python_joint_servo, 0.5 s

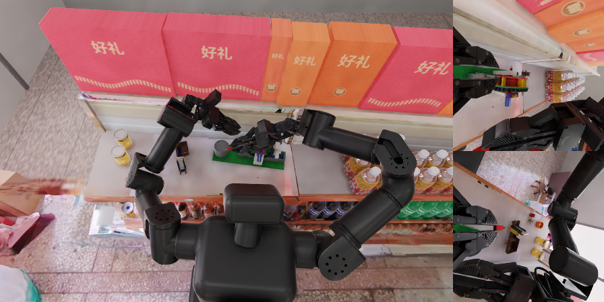R joints -131 -45 128 -113 -72 -5 37, 395 52 206, -6 82 -56, 92 27 29, 9. L joints -57 32 -29 -101 12 54 -82, 508 44 175, 2 -82 -58, -100 -2 0, 19. Camera -167 46 1088, 53 3 -85, 8 -100 1
right.servo_j([-2.280, -0.777, 2.230, -1.973, -1.260, -0.080, 0.643])
right.gripper.move(0.009)
left.servo_j([-0.990, 0.558, -0.507, -1.770, 0.214, 0.936, -1.439])
left.gripper.move(0.019)

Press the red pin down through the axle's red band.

right.servo_j([-2.327, -0.552, 2.136, -1.573, -0.779, -0.439, 1.016])
right.gripper.move(0.000)
left.gripper.move(0.020)
